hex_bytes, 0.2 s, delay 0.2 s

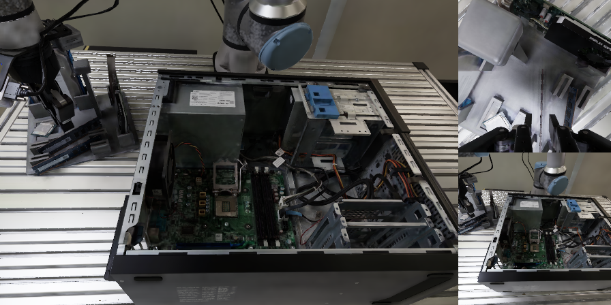R -302 401 404, 0 100 0, 76 0 -65, 24. Camera 469, 5 76 65, 100 -7 0

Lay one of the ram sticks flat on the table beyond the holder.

7FF806866800800800CB9
